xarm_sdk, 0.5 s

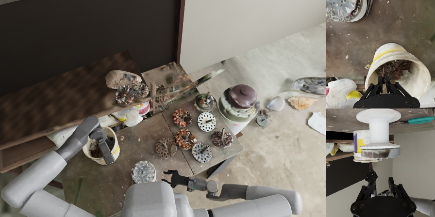R 227 -44 163, 33 91 -24, -94 34 0, 32. L 394 249 244, 0 0 -100, -39 92 0, 7. Camera 19 -29 1276, 50 -3 -87, -9 -100 -1
right.set_servo_cartesian([227.1, -43.9, 163.5, -180.0, 76.4, -110.1])
right.set_gripper_position(372)
left.set_servo_cartesian([394.4, 249.0, 243.7, 180.0, -0.1, -157.1])
left.set_gripper_position(84)

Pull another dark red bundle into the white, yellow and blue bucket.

right.set_gripper_position(371)
left.set_servo_cartesian([417.0, 296.9, 206.6, 180.0, 0.0, -156.2])
left.set_gripper_position(0)
